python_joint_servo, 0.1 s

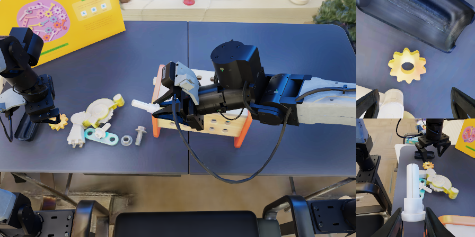R joints 59 99 71 2 -24 -11, 202 76 213, 7 92 -40, 100 -7 0, 25. L joints -3 96 65 -57 0 -113, 301 384 61, 5 0 -100, 94 34 4, 78. Camera -71 52 670, 48 -3 -88, -4 -100 1
right.servo_j([1.034, 1.733, 1.243, 0.042, -0.425, -0.200])
right.gripper.move(0.025)
left.servo_j([-0.057, 1.677, 1.143, -0.988, 0.002, -1.965])
left.gripper.move(0.078)

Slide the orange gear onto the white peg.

right.gripper.move(0.000)
left.servo_j([-0.052, 1.721, 1.083, -0.943, 0.009, -1.978])
